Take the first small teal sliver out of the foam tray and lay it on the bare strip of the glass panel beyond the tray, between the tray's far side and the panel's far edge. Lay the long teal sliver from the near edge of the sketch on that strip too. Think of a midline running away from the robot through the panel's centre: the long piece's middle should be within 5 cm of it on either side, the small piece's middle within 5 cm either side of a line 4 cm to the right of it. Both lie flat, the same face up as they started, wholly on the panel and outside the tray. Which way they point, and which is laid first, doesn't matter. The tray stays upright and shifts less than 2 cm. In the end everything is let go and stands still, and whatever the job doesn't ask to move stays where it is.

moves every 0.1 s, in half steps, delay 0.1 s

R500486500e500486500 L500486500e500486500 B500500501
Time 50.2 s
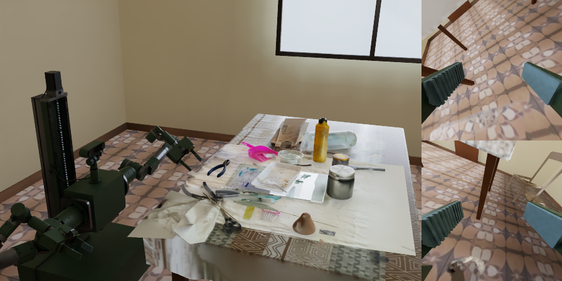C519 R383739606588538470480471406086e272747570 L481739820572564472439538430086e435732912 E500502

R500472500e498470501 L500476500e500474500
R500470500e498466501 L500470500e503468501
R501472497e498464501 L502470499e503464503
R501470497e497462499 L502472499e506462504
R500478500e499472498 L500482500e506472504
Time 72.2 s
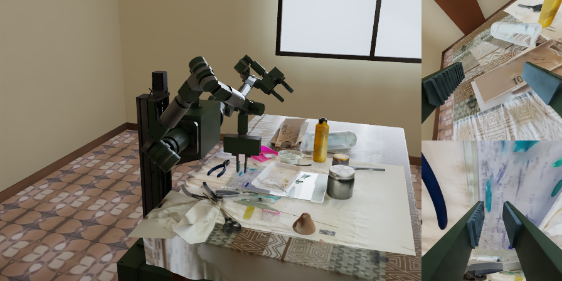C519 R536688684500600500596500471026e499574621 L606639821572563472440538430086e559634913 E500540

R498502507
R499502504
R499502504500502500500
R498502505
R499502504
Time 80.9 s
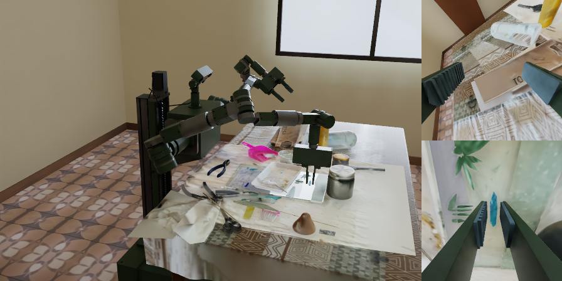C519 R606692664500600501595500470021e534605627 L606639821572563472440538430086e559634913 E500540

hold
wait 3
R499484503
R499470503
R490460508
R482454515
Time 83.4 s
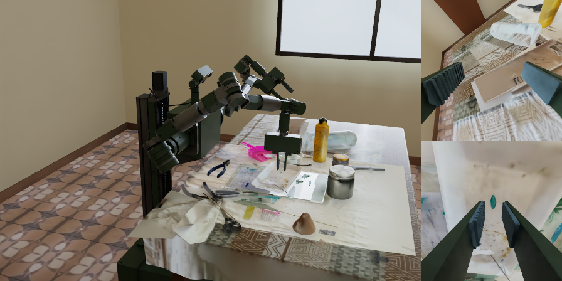C519 R580687689500600501595500469024e524590632 L606639821572563472440538430086e559634913 E500540

R501504502498502501500
R501506504
R499504503
R501502502
R503504501
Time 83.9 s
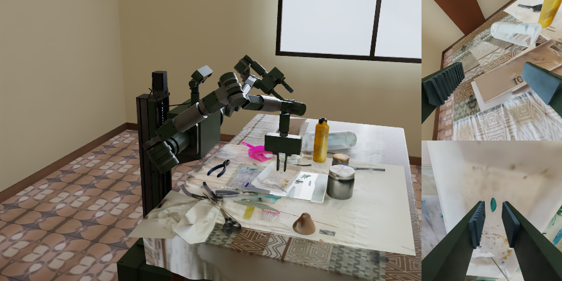C519 R580688689500600500595500468024e525591633 L606639821572563472440538430086e559634913 E500540

R501506502
R501504502
R501504504
R501504502
R500504500
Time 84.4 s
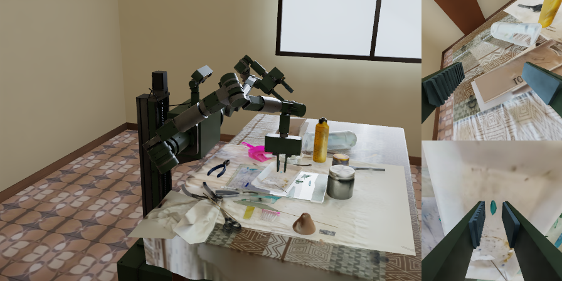C519 R580689690500600500595500468024e525591633 L606639821572563472440538430086e559634913 E500540

R500504500
R500504500500502500500
R500504500
R500504500
R500504500
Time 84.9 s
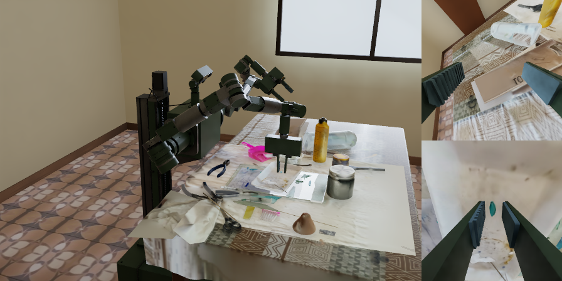C519 R580690690500600500595500467024e526592633 L606639821572563472440538430086e559634913 E500540

R500504500
hold
R500502500
R500504500
R500504500
R500500500
hold
R500500500
R500498500
R500496500
R498494501
R500496500
R499498498
R500496500
R500498500500500500482
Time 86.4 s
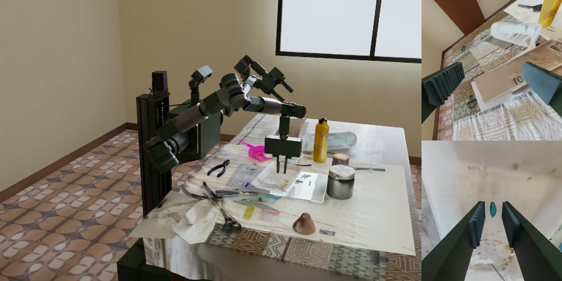C519 R580691690500600500595500467024e526592633 L606639821572563472440538430086e559634913 E500540

R500500500500500500482
hold
hold
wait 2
R500492500
R500484500
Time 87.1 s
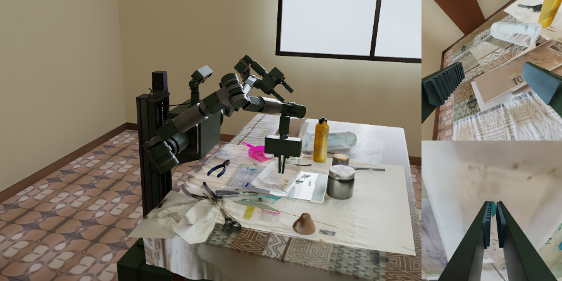C519 R580691690500600500595500467008e526592633 L606639821572563472440538430086e559634913 E500540

R500472500
R500464500
R500462500
R502464499
R501480502
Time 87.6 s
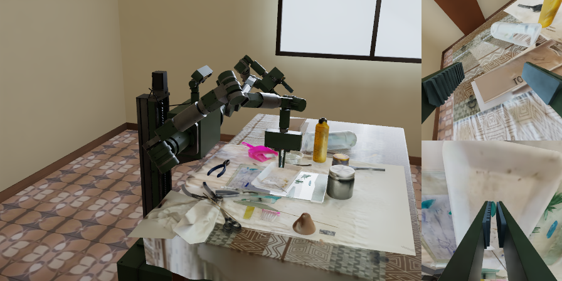C519 R580683690500600500595500467008e524589634 L606639821572563472440538430086e559634913 E500540

R501494502
hold
hold
R507496485
R513494470
R523492451
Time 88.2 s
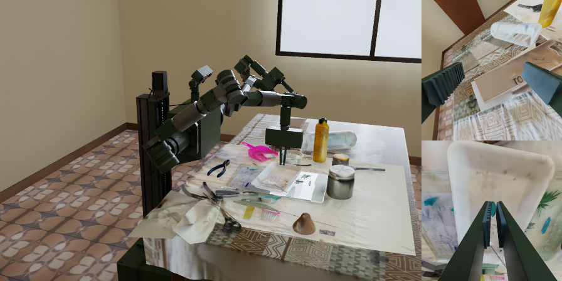C519 R581681688500600500595500468008e523589632 L606639821572563472440538430086e559634913 E500540

R531490438500498500500
R540492417
R546496403500498500500
R545500401
R544500405502498499500
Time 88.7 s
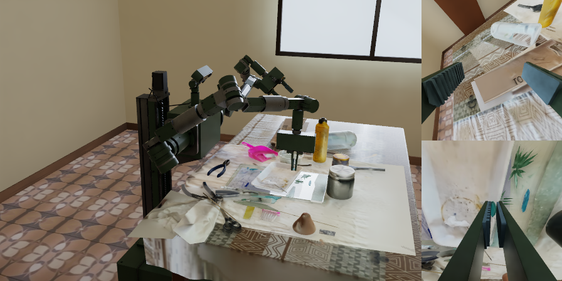C519 R591679667500600500595500470008e523593623 L606639821572563472440538430086e559634913 E500540

R535514426
R528526441
R518542462
R509552478
R504542488
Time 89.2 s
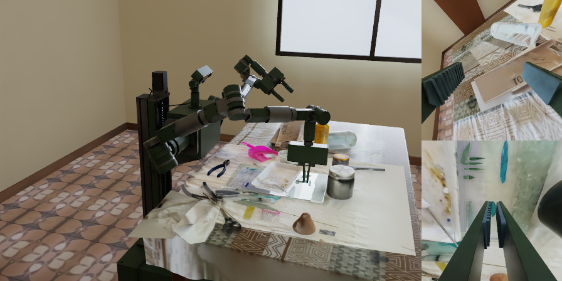C519 R599686651500600501595500470008e525599615 L606639821572563472440538430086e559634913 E500540

R501530496
R500516500
hold
hold
hold
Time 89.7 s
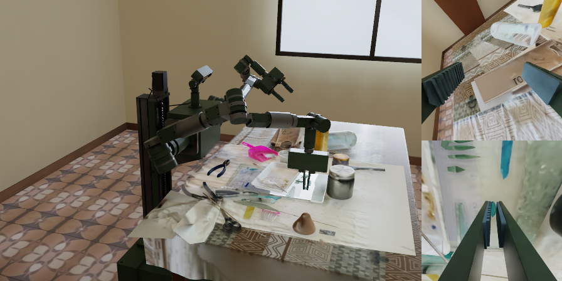C519 R599691650500600501596500471008e526602614 L606639821572563472440538430086e559634913 E500540

hold
R500502500
R500504500
hold
R500504500
hold
R500502500
R500500500
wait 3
R500498500500500500517
R500494500500500500517
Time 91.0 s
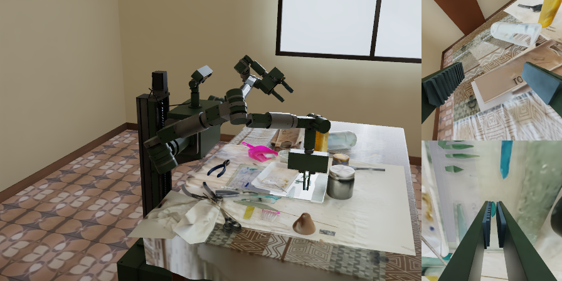C519 R599692650500600501596500470013e526602614 L606639821572563472440538430086e559634913 E500540

R500494500500500500506
hold
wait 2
R500486500
R500470500
R496452499
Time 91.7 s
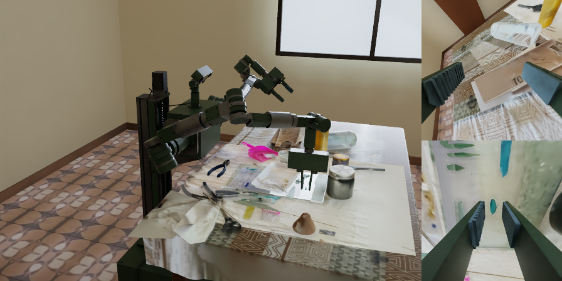C519 R599690650500600500595500470024e525601614 L606639821572563472440538430086e559634913 E500540

R492438501
R477426502
R462418501
R445424501500500500514
R430432502500500500514
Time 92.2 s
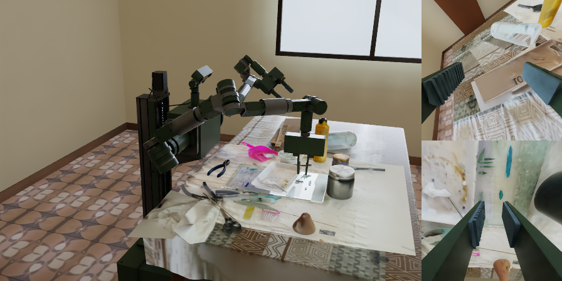C519 R592672650500600500596500471029e518593614 L606639821572563472440538430086e559634913 E500540

R434446500499500498511
R439454501499500498508
R453468500500500500507
R466476500500500500505
R483486500
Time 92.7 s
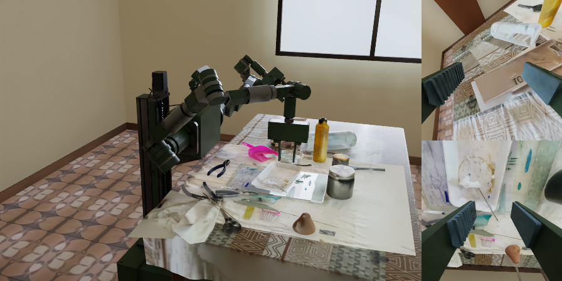C519 R577660650500600500596500471050e506584610 L606639821572563472440538430086e559634913 E500540

R496496499
hold
hold
hold
hold
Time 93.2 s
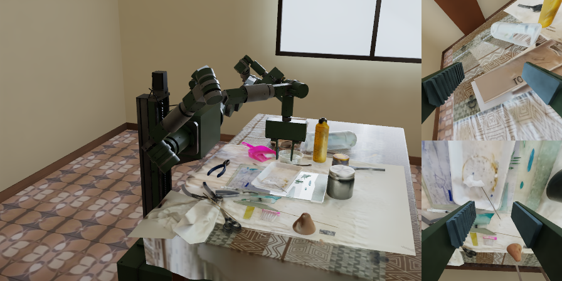C519 R575659650500600500596500471050e504583609 L606639821572563472440538430086e559634913 E500540

hold
hold
hold
hold
hold
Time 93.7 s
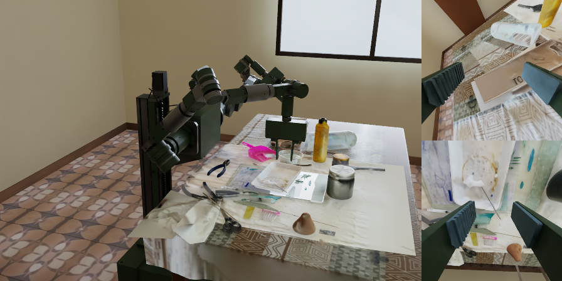C519 R575659650500600500596500471050e504583609 L606639821572563472440538430086e559634913 E500540

hold
hold
hold
hold
hold
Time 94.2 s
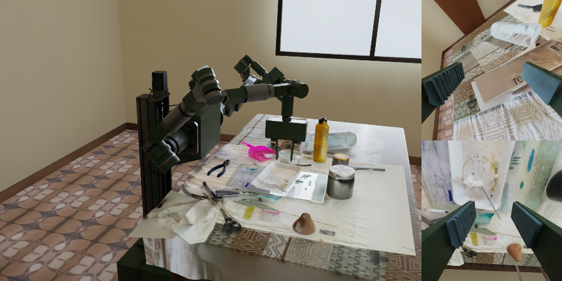C519 R575659650500600500596500471050e504583609 L606639821572563472440538430086e559634913 E500540

done
